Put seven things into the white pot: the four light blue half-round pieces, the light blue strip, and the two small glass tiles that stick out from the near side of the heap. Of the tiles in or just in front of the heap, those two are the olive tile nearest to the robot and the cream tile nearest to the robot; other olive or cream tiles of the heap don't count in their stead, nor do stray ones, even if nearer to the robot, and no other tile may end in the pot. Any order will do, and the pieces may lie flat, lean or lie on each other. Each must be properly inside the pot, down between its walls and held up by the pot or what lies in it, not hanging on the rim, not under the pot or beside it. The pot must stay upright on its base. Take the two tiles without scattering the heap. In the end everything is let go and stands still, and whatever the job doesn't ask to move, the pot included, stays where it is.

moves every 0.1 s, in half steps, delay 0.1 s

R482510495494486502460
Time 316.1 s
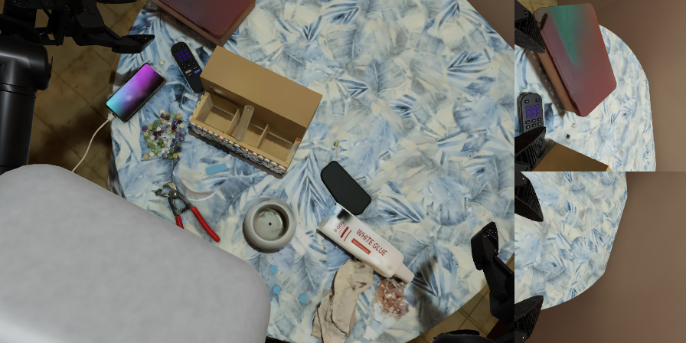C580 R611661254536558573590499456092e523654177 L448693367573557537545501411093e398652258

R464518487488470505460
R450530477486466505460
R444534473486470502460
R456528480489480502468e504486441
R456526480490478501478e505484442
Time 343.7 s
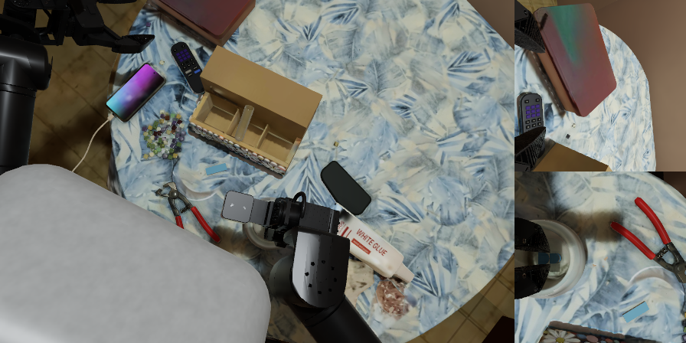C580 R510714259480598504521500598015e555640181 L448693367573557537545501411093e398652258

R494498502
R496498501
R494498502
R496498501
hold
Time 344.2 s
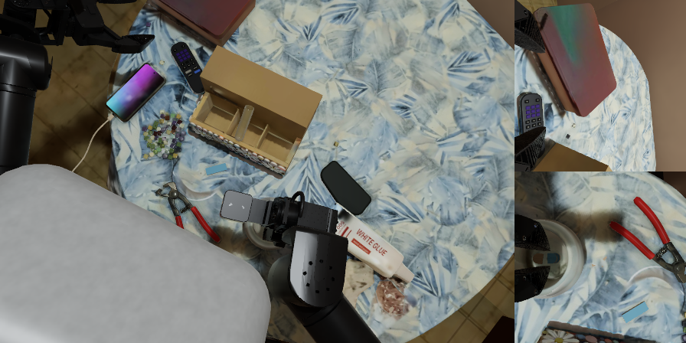C580 R510714259480598504521500598020e555640182 L448693367573557537545501411093e398652258

hold
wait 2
R504474499501494501500
R510448496501488501500
R519438470501486501500
R516440440501486501500
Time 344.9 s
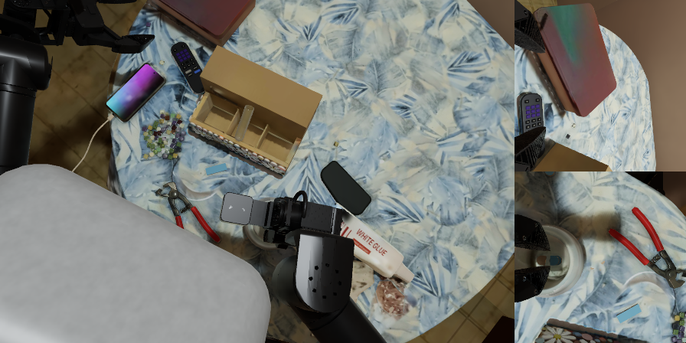C580 R510708257478598503516501599020e557638180 L448693367573557537545501411093e398652258

R507470424501488501506
R497496425501488501506
R495510425498490504505
R495512425498490504500
R497512425499492501500
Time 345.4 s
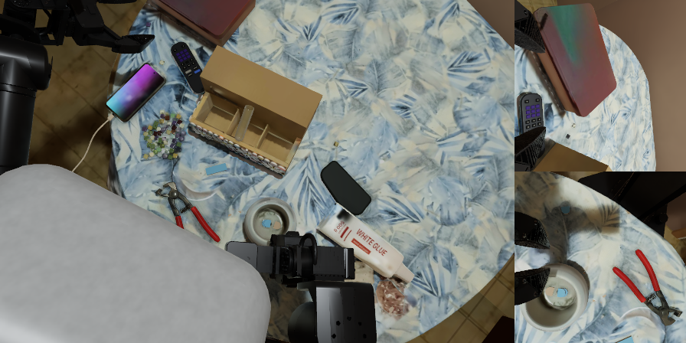C580 R511703240476597502505499600024e563630165 L448693367573557537545501411093e398652258

R496514426499492501500
R490522429499490501500
R490530431499490501500
R491530439497490503500
R495522459499494501500
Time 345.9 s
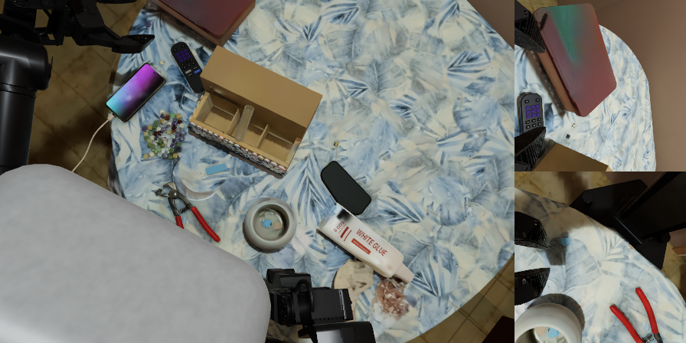C580 R510708224475597500497499600025e564623153 L448693367573557537545501411093e398652258

R496526477499496501500
R492530485
R494532490499496501500
R491526492
R495520494
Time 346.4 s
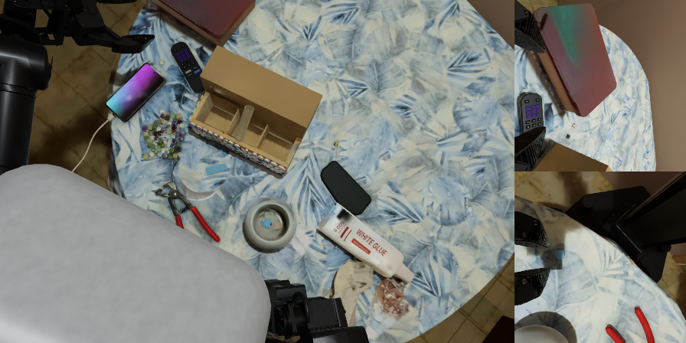C580 R508715219474597498493500600025e564622150 L448693367573557537545501411093e398652258

R495516494500498500500
R495514497
R495514497500498500500
R495514497
R495514494499498501500
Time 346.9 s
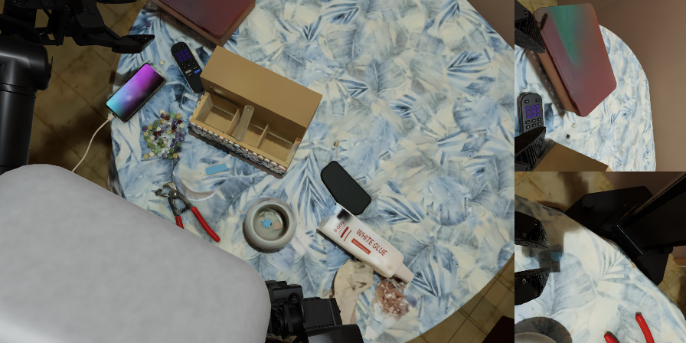C580 R507718218475597498492500600025e563623151 L448693367573557537545501411093e398652258

R496510496
R499504499
hold
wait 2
R494510500
R493518501500504500500
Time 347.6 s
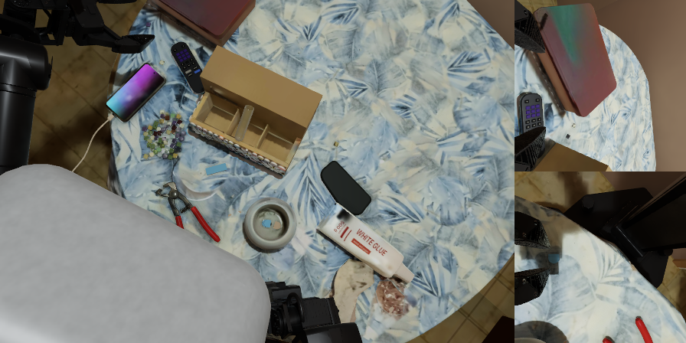C580 R507720218474597497491500600025e562624151 L448693367573557537545501411093e398652258

R492520499
R493516498500504500500
R496512498
R497512497
R497512497
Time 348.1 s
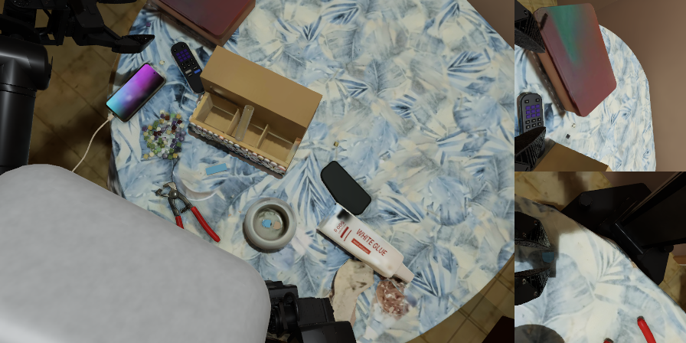C580 R505723218474597498494500600025e561626151 L448693367573557537545501411093e398652258

R497514497
R496510498
R499506499
hold
R499502499500500500482
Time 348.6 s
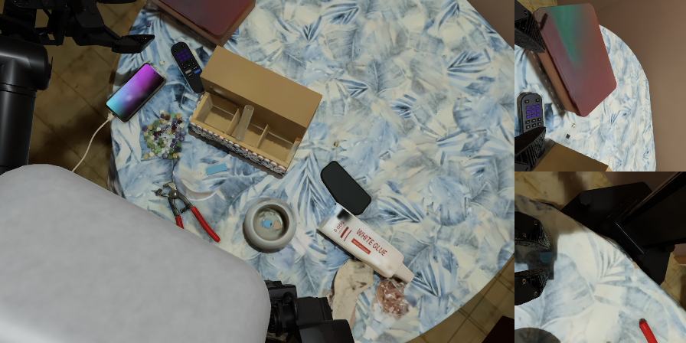C580 R505725218474597498494500600025e561627152 L448693367573557537545501411093e398652258

R499502499500500500482
R499502499500500500486
R500502500500500500494
R500502500500500500494
R500502500500500500494
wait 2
R501474499
R501448499500502503490
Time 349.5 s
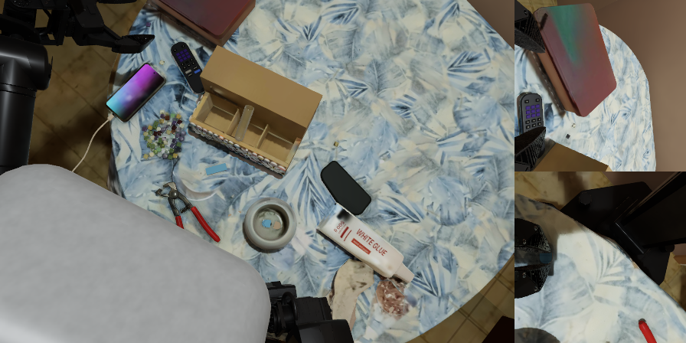C580 R505725218474597498494500600013e561626152 L448693367573557537545501411093e398652258

R502416506
R508398512500500503490
R503432513
R506476510
hold
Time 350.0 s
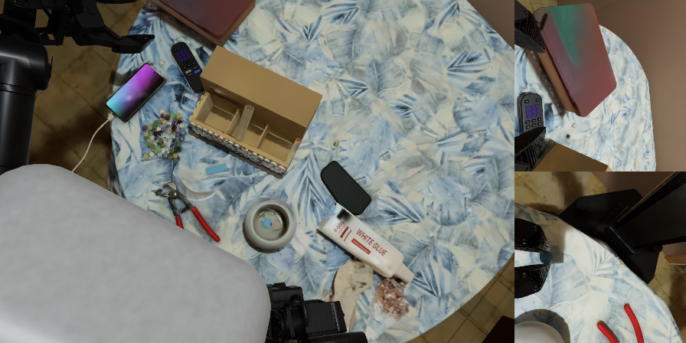C580 R505709219472596498494500600013e564621150 L448693367573557537545501411093e398652258

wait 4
R509480513500510503490
R521462527501520504490
R531448556504522504490
R531446571503522503490
R530466583503520497490
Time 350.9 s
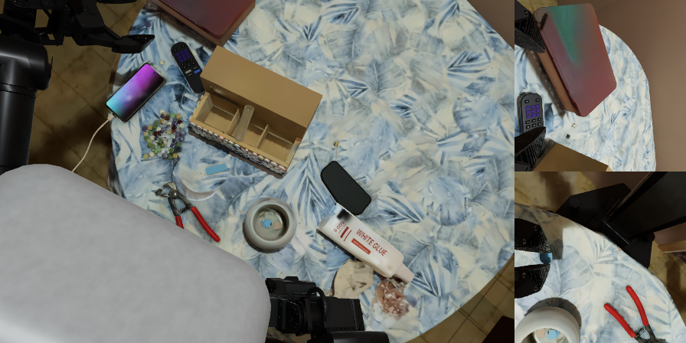C580 R509701225469595501507501600013e565620151 L448693367573557537545501411093e398652258

R516482582503518497490
R510494571501516499490
R508502573502510496490
R505510575500506494490
R502512568499506496490
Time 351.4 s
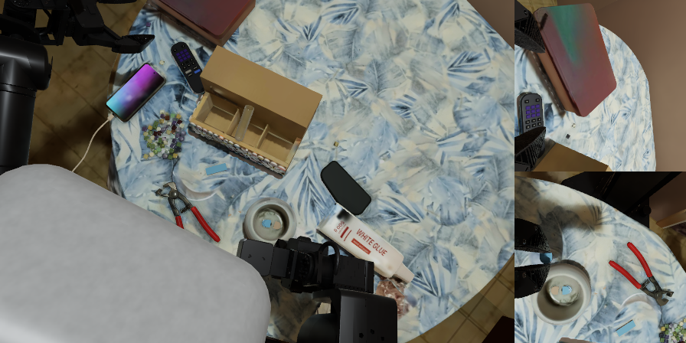C580 R512697243471595506519500598013e564629164 L448693367573557537545501411093e398652258

R499526562500504494490
R498538558500500494490
R496540549498500494490
R501524531
R499526514499500496490
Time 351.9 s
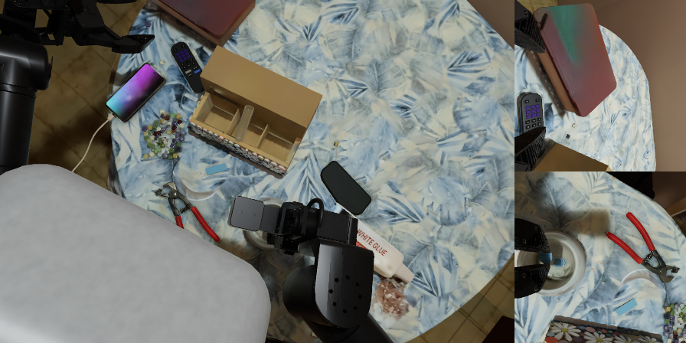C580 R511704257474596506521500598013e560635178 L448693367573557537545501411093e398652258

R498534507499502496490
R496534504499502496490
R496528501
R497524503499500496490
R499520501
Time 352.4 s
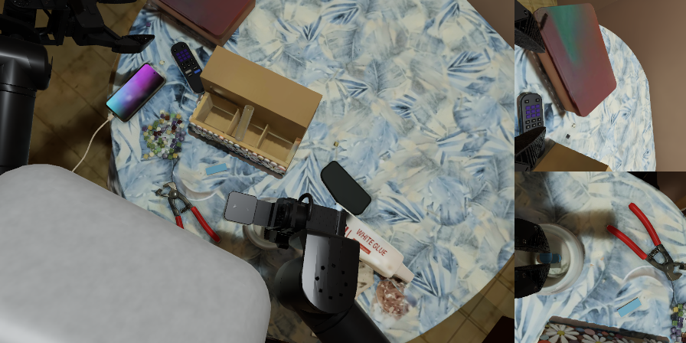C580 R510710259477597505521499598013e558638181 L448693367573557537545501411093e398652258

R499518501
R503516503
R499518501499500499490
R497516500
R497512500500500497514
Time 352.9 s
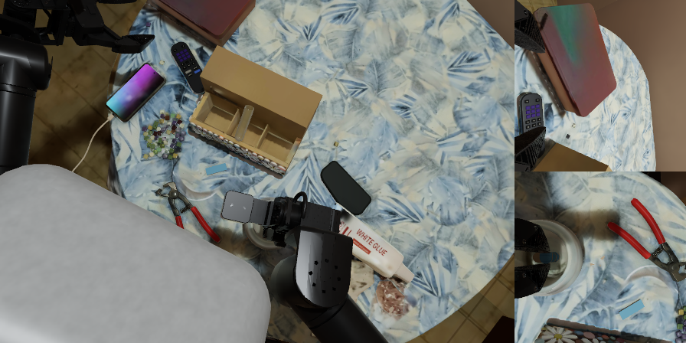C580 R509713259478597505521500598013e557639182 L448693367573557537545501411093e398652258

R501506501500500497505
R500504500
R503504500
R503504500
R503504500
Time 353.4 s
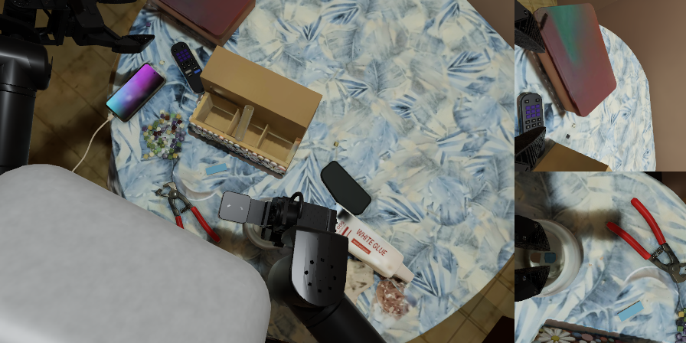C580 R509714259479598505521499598019e556639183 L448693367573557537545501411093e398652258

hold
hold
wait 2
R507474499501500504500 L510504475497502508460
R513446497502500509500 L519510449492504515460
R530434492502502509500 L530510431492508515460e462484469
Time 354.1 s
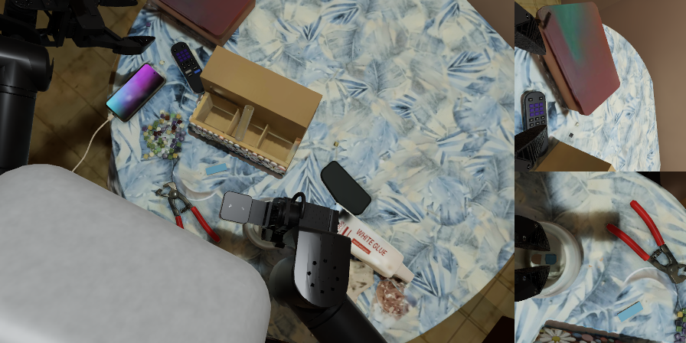C580 R509711259477597505521500598019e557638181 L448694365571561536545501411080e397652256

R539440487502502506500 L530510428494508514460e454478469
R542446484501500504500 L524512428495506515469
R545456479502500506500 L527512428494506514479
R551464476502500506500 L531512427492506512490e467480478
R553470472501502504500 L530512428495506512500e461478486
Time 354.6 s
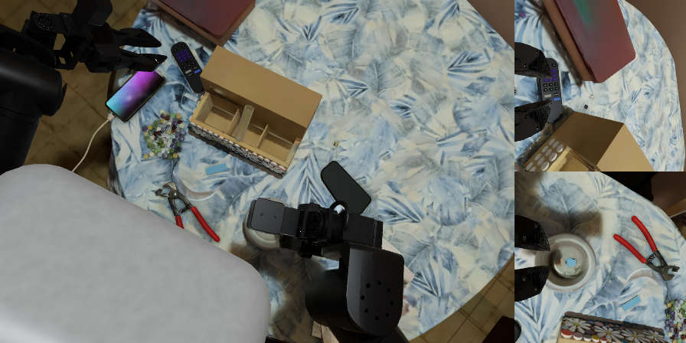C580 R518698254471596506521500598019e564631173 L454697348564571529541501409027e391649249

R550472472501502504540 L527512425494508514500
R550476469501500504540 L527512425494506514500
R551480470501500504540 L530510431495506512500
R550480472501502504540 L531510427494506511500e477486504
R550482472501502504536 L530510425495506512500e475486511
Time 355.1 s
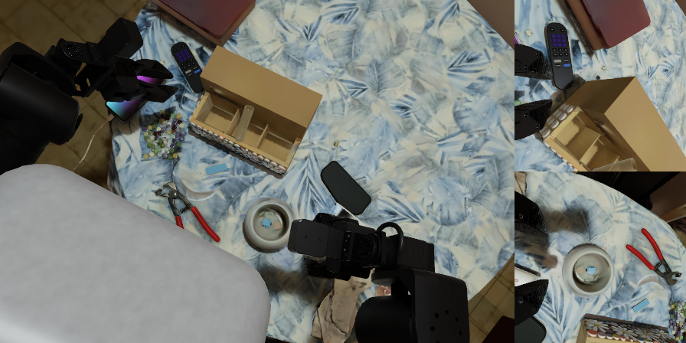C580 R530692247466594507520500598061e569621161 L460700331556580523538501408026e385645246

R548484473503502503526 L528510427494508514500
R547486474501502501513 L530512425494508514500
R546486473500500503500 L533510428495506512500
R543486476501500504500 L534508427495506510500
R543488476 L534508427494508511500
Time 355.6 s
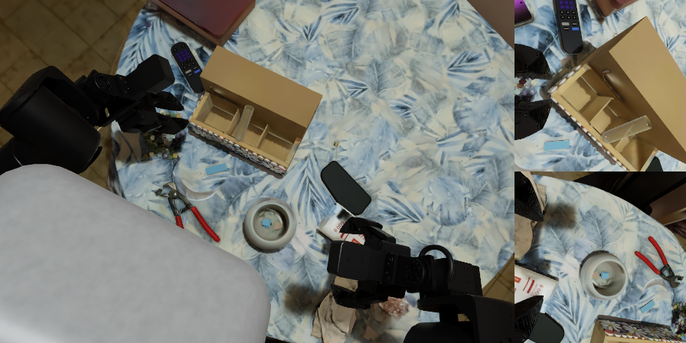C580 R540688241463592508520499598092e571611152 L466703314546587517535501406026e383644249

R538488477500502503500 L533510428495508512500
R534488478 L534508430496506511500
R534490481500502503500 L534518430495506512500
R528490483 L540532422489508512500e580532445
R526492485 L538536426491506514500e574524451
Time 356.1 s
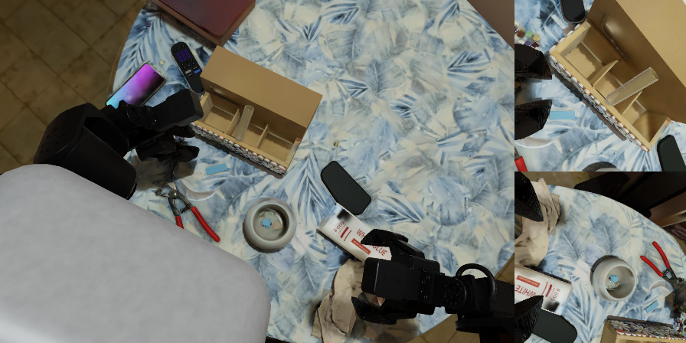C580 R548685236460591509521500598092e572604147 L471706300536592514531502405026e390649250

R516494491 L532528442494506508500
R512498492500500503500 L522528470495504507500
R507498493 L512530492498502507500
R510498494 L513530494497502505500e534504472
R506496495 L510526494498502504500e530502465
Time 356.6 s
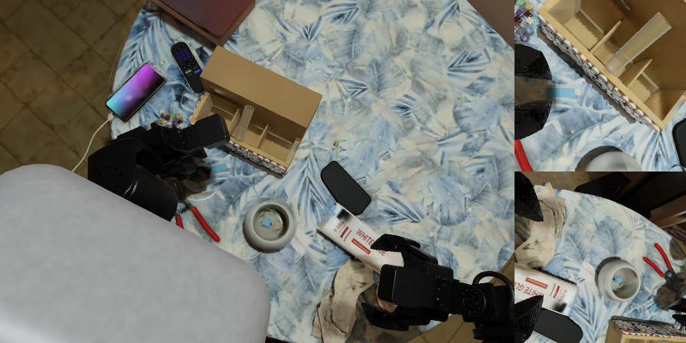C580 R551684234459591509521500598092e572602146 L477713291530595509528501404026e401652244

R506496495 L505524493497500505500
R504498496 L502518496
R504498496 L504514499e513502491
R504498496 L506512498500500503500
R504498496 L501514499498500504500
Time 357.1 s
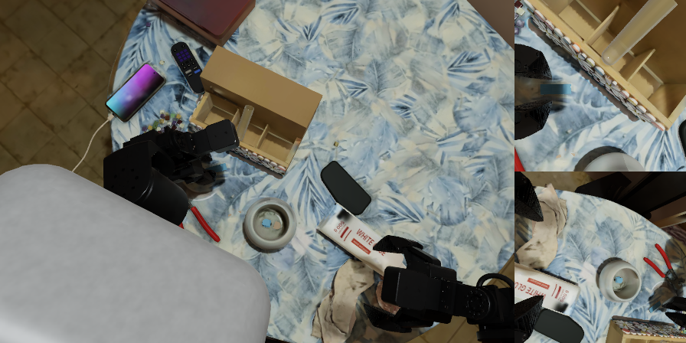C580 R552684234459591509521500598092e572601145 L478718290527596508527500404026e405653240

R503498497 L506514498
R503498497 L504508496
hold
hold
hold
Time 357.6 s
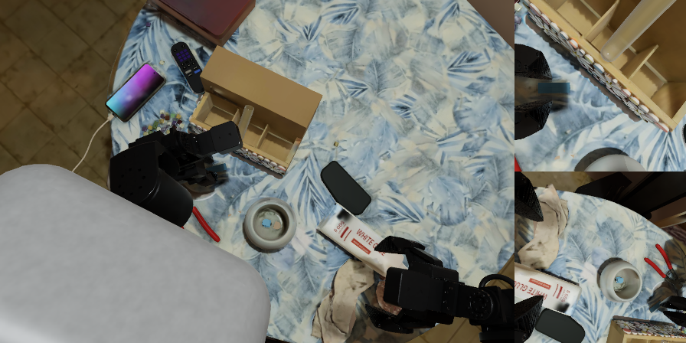C580 R553683233459591509521500598092e572601145 L479720290526596507527500404026e407653240

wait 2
L500506500
L501512501
L501512501
L500512503500498503500
L501512504
L504510504
